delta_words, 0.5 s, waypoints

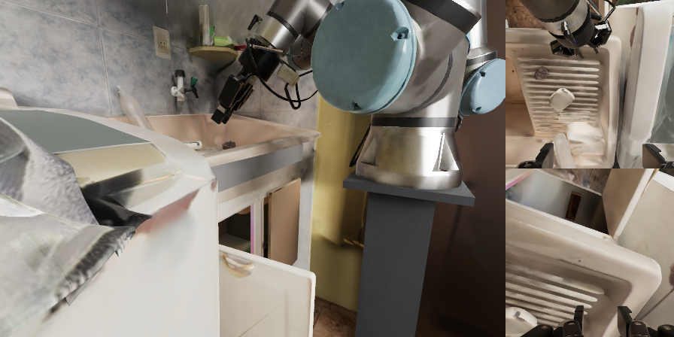R -70 0 555, -59 80 12, -19 0 -98, 37. L -92 -304 556, -38 89 24, -53 0 -85, 88. Camera 660, 0 20 98, 100 0 0

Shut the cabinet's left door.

R right 25 down 5 near 35 tipnear 2 ccw 9 tipright 1 close 8
